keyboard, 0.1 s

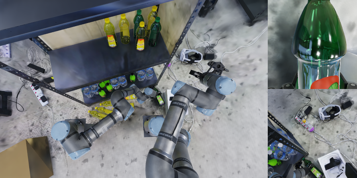R 413 836 317, 6 87 49, 92 14 -37, 87. L 289 1628 352, 48 88 2, 81 -45 38, 65. Camera 1677, 0 97 26, 100 0 0

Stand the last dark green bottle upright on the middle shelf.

L> a6 r24 s5 i1 x39
